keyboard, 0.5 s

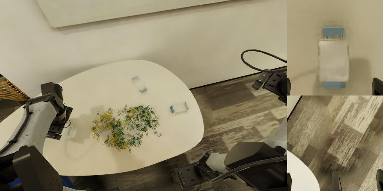R 438 407 266, 29 90 32, 75 0 -67, 98. L -377 606 229, -41 91 3, 10 1 99, 94. Camera 701, 0 84 54, 100 0 0

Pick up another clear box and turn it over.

L> a10 f25 x15
